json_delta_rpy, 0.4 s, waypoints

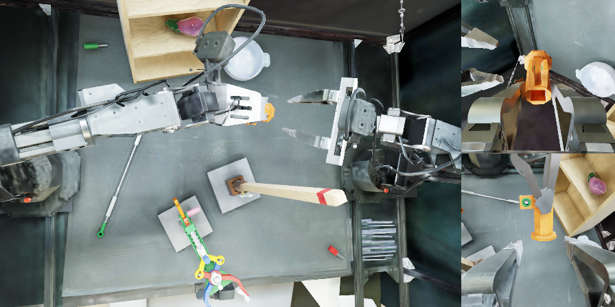R 103 -59 323, 22 78 -58, 98 -15 15, 46. L 122 9 304, 22 -78 -59, 19 63 -76, 26. Camera -4 200 850, 6 -26 -96, -1 -97 26

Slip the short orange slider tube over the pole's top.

{"right": {"position": {"x": 1.4, "y": 6.2, "z": -7.2}, "rotation": {"roll": -0.3, "pitch": 1.2, "yaw": -0.5}}, "left": {"position": {"x": -1.0, "y": -1.7, "z": 4.7}, "rotation": {"roll": -0.8, "pitch": -0.2, "yaw": -0.2}, "grip": 0.23}}
